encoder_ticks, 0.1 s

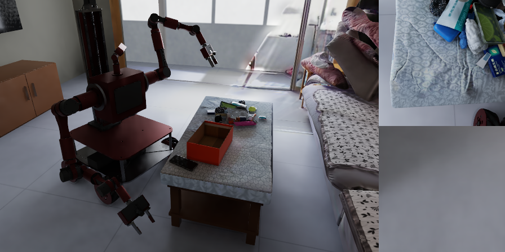R joints 112 -77 -85 -78 17 53 -8, 635 -418 -274, 74 0 -67, -1 -100 -1, 92. L joints -114 80 147 -114 6 -47 -143, 363 660 326, 50 15 -85, 32 -95 3, 92. Torso joints 0. Base. Head 40 42. Camera 1454 -1146 877, -53 72 -46, 81 59 0
3320,1166,1076,1166,2239,2651,1953,92,749,2957,3723,750,2119,1512,418,92,0,0,0,2048,2506,2526

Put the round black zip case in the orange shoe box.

3320,1166,1076,1166,2239,2651,1953,92,749,2957,3723,750,2119,1512,418,92,0,9,-4,2039,2506,2525
